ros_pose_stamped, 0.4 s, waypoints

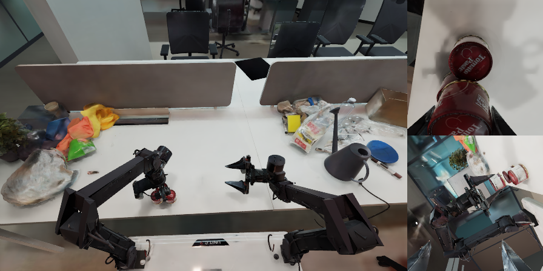R 249 -82 182, 11 99 -8, -51 -2 -86, 70. L 240 195 86, 0 -2 -100, 93 38 0, 52. Camera -98 33 835, 65 -3 -76, -3 -100 1
right_pose: {position: {x: 0.2493, y: -0.0820, z: 0.1822}, orientation: {x: -0.699, y: 0.231, z: 0.143, w: 0.662}}
right_gripper: {position: 0.0705}
left_pose: {position: {x: 0.2400, y: 0.1946, z: 0.0861}, orientation: {x: 0.558, y: 0.830, z: -0.006, w: 0.006}}
left_gripper: {position: 0.0519}

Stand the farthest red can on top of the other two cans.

right_pose: {position: {x: 0.2493, y: -0.0820, z: 0.1823}, orientation: {x: -0.699, y: 0.230, z: 0.143, w: 0.662}}
right_gripper: {position: 0.0707}
left_pose: {position: {x: 0.2349, y: 0.1984, z: 0.0853}, orientation: {x: 0.558, y: 0.830, z: -0.004, w: -0.007}}
left_gripper: {position: 0.0114}
